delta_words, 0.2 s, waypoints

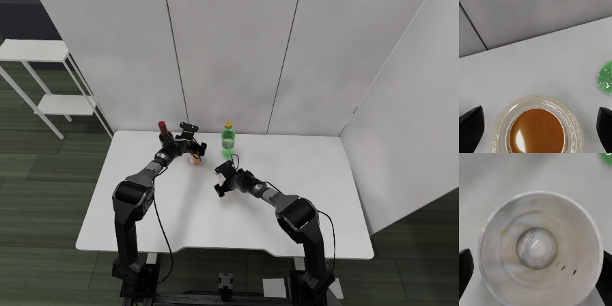R -2 996 497, -30 86 40, 79 0 61, 98. L -148 926 649, 20 78 59, 94 0 -33, 94. Camera 1055, 1 84 55, 100 -1 0

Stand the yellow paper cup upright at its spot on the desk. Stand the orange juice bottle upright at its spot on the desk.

R left 4 up 14 away 5 tipaway 2 tipleft 1 open 1 L left 1 down 4 near 4 tipnear 1 tipleft 1 open 4
